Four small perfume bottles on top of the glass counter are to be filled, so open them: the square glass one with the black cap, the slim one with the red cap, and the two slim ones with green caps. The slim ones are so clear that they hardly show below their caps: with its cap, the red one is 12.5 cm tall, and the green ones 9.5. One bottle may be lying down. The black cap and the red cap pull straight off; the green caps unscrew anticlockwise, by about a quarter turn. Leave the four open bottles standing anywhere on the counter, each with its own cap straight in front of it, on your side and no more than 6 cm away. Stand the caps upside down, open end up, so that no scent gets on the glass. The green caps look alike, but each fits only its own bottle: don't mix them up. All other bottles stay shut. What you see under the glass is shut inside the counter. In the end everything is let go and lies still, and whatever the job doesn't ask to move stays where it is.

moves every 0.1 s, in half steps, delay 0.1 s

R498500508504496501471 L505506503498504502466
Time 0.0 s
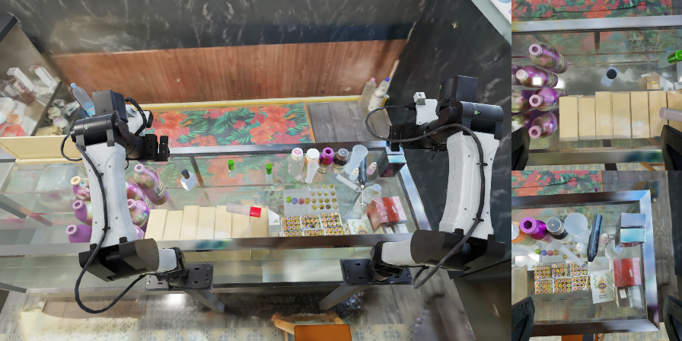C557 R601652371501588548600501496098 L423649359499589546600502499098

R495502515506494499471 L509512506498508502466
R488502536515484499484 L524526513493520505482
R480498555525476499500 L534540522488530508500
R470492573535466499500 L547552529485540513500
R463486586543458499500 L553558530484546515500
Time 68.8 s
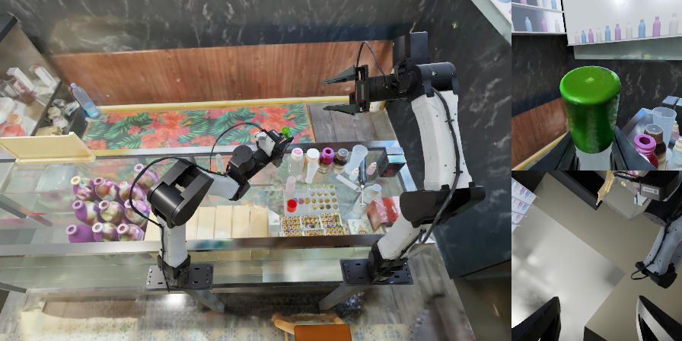C557 R535616377404526513506559420059 L520673391576485563565507424024

L512354474536510473490
L502376472532508476490
L502378470531508478490
L507360467534510475490
L514334462541510470490
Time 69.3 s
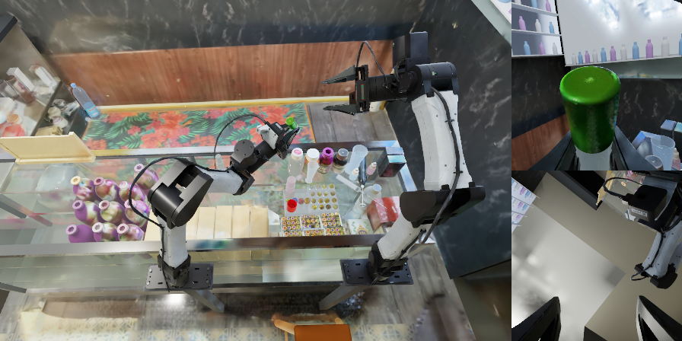C557 R535616377404526513506559420059 L524662391576473559563510423024

L506360462536510475490
L499388465529508480490
L497398465527506481490
L502386464529506480490
L505378460529506478490
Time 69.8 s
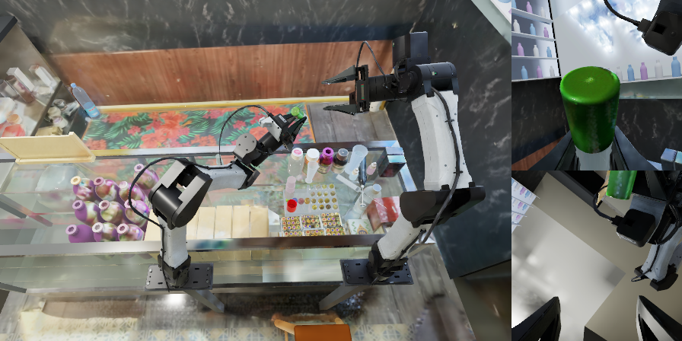C557 R535616377404526513506559420059 L528649390576462553561513422024

L502386462529506480490
L497402465527504481490
L492418470524504485490
L490424471522502484490
L492430470521502486490
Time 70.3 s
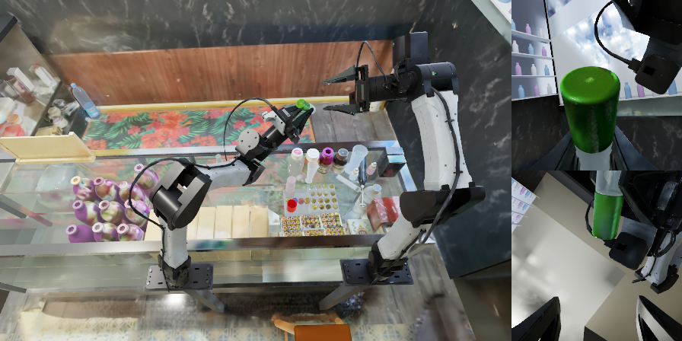C557 R535616377404526513506559420059 L531640389575454548560514421024

L494430470521502486490
L494430470521502486490
L494430472519502486490
L493434474519502488490
L491442476519502488490
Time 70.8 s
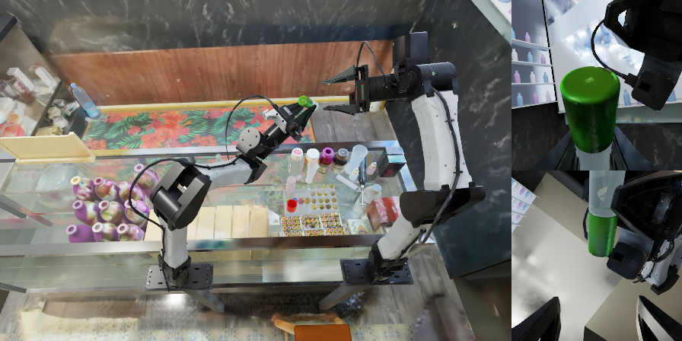C557 R535616377404526513506559420059 L532635387574450545559516421024

L491450477517502489490
L490456479514502491490
L490458479514502491490
L490458479514502491490
L490458479514500491490
L490462479514500493490
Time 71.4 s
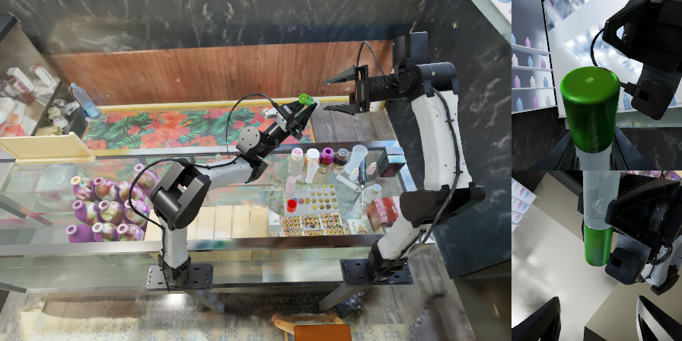C557 R535616377404526513506559420059 L532632387573447544559517421024

L493470484510500494490
L494478489507500497490
L493484492
L495488495
L495490495
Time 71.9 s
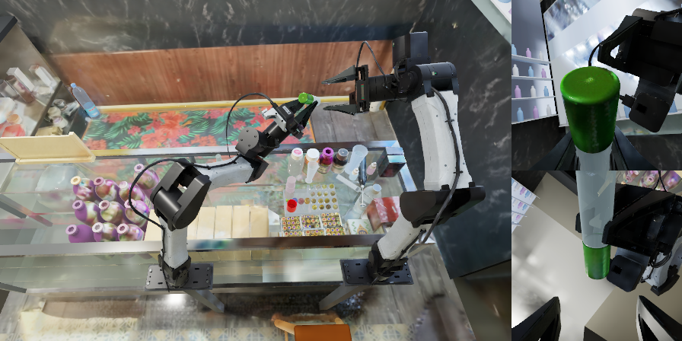C557 R535616377404526513506559420059 L532630385572444541559519422024

L495492497
L497494497
hold
L502506502
L503510505
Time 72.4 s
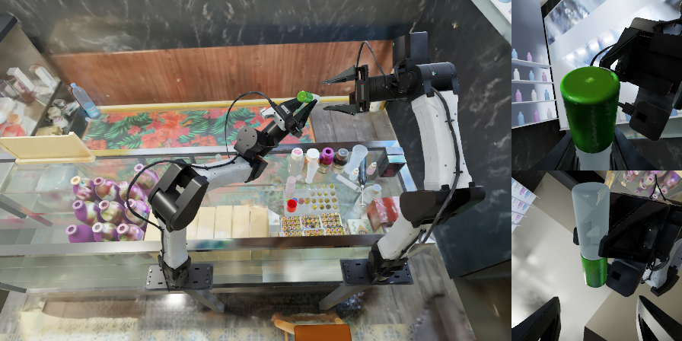C557 R535616377404526513506559420059 L531627384571443540560519422024

L503508505
L503510505
L503508505
L503508505
L503508503
L502508502
L501508504
L502508502
R495504503 L501508504
R489506504 L503510505
R472510506 L501510504
R459508508 L501508504
R448504511 L502508502
R445502517506504499500 L502508502
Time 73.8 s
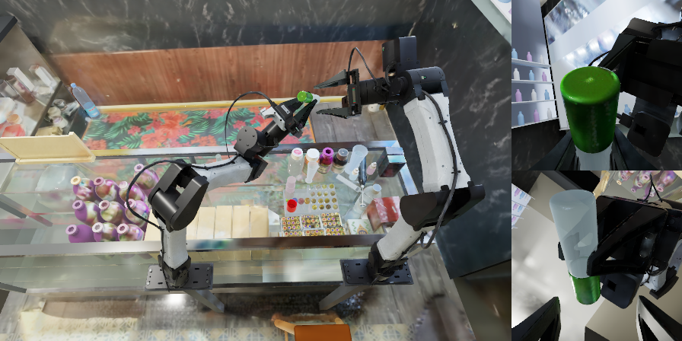C557 R529620377404528510508556418059 L531628384571443541560519422024

R457498519508506500500 L502508502
R469498520508506500500 L502508502
R486494517508508502500 L502508502
R493492515508506502500 L504508501
R493492513508504502500 L506508499
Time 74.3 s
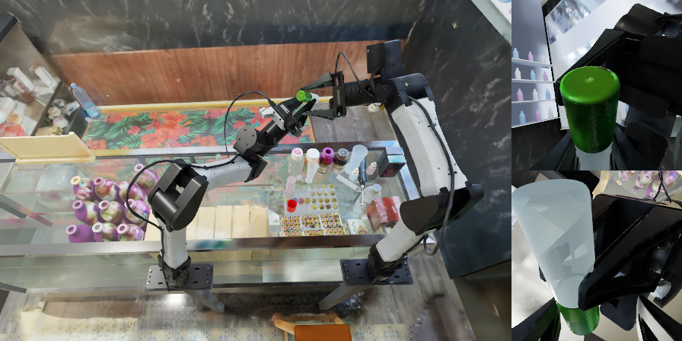C557 R523622378405528511507556418059 L531628385571443541560519422024

R493492513508502500500 L506508499
R494492511508502500500 L507508497
R494492511508502500500 L507508497
R494492511508502500500 L507508497
R496492509508500502500 L507508495
